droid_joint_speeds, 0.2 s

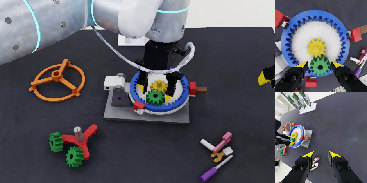R joints 39 -13 -30 125 -24 50 20, 589 -322 169, 21 41 -89, 8 -91 -40, 39. L joints -22 -70 9 57 33 6 -6, 628 -36 99, -14 9 -99, -52 -86 0, 59. Camera 128 17 686, 66 0 -75, -4 -100 -3

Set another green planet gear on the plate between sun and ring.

[0.00, 0.00, 0.00, 0.00, 0.00, 0.00, 0.00, 0.53, -0.04, 0.00, -0.01, -0.11, -0.02, -0.13, 0.03, 0.31]
